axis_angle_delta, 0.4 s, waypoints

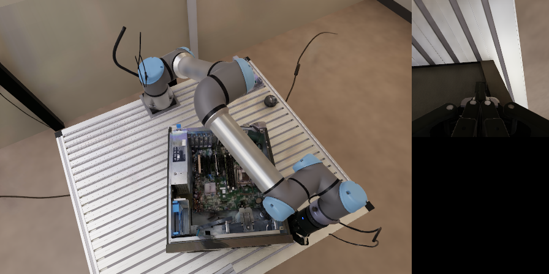R 837 150 86, 2 -39 -92, 91 -38 18, 0. Camera 769 -145 997, -41 22 -89, 48 88 0

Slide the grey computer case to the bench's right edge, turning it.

position: 0.5 -4.6 0.0; rotation: -0.05 -0.01 -1.00 4.7; gripper: 0.0
